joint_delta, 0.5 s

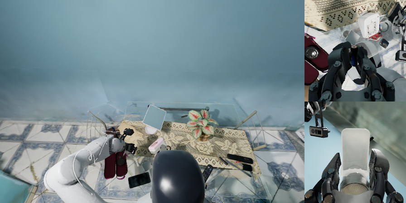R joints -66 -89 66 -70 -132 43 -69, 406 35 328, 11 61 79, -40 -70 59, 58. L joints -63 -52 77 -109 -56 -12 -25, 439 198 257, 27 -47 -84, -38 -86 36, 12. Camera -49 47 1281, 68 1 -74, -1 -100 -3

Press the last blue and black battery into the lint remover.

R500500500500500500500459 L512391335672332500164488
